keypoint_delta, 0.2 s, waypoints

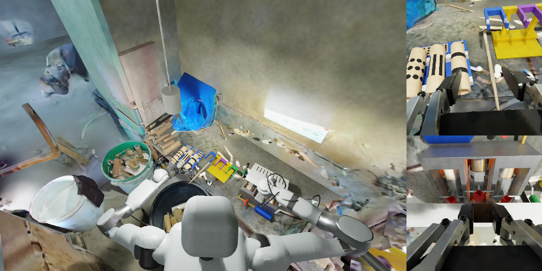R 421 1101 494, 27 88 38, -81 0 58, 24. L -106 1169 717, 52 60 60, 76 0 -65, 60. Camera 1335, 1 74 67, 100 -1 0

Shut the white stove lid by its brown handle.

R485543480492502503503502494 L500500500504500497497500503
